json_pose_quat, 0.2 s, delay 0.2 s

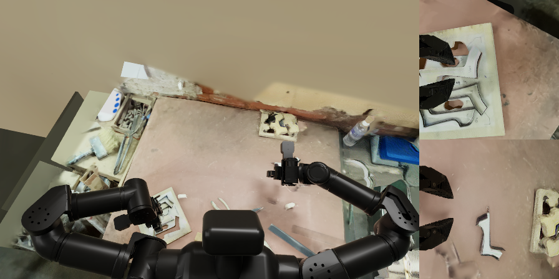R 418 -240 88, 33 -1 -94, -3 -100 0, 38. L 186 287 49, -1 0 -100, 92 40 -1, 27. Camera -22 36 1176, 49 3 -87, 4 -100 -1
{"right": {"position": [0.418, -0.240, 0.088], "rotation": [0.002, 0.986, -0.017, 0.168], "gripper": 0.038}, "left": {"position": [0.186, 0.287, 0.049], "rotation": [0.006, -0.549, -0.836, 0.004], "gripper": 0.027}}

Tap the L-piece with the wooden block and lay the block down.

{"left": {"position": [0.187, 0.287, 0.072], "rotation": [0.005, -0.548, -0.836, 0.004], "gripper": 0.028}}
